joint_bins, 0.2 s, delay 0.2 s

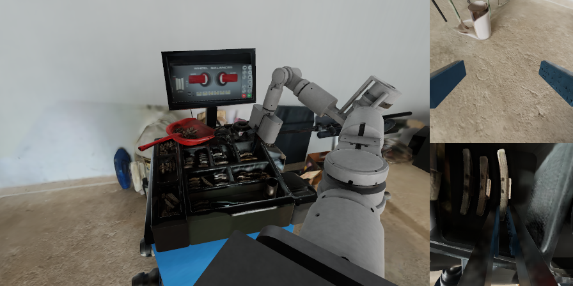R joints -8 0 32 -75 90 104 -69, 332 -740 27, 19 6 -98, 81 -58 12, 8. L joints -82 -90 106 -99 19 43 -21, 532 400 -304, 77 -2 -64, -3 -100 -1, 94. Torso joints 57. Base. Head -54 29. Camera 29 -41 468, 52 -71 -47, -81 -59 0

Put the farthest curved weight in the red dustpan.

132 131 134 130 124 139 128 0 128 128 128 128 128 128 128 255 128 128 128 128 128 128
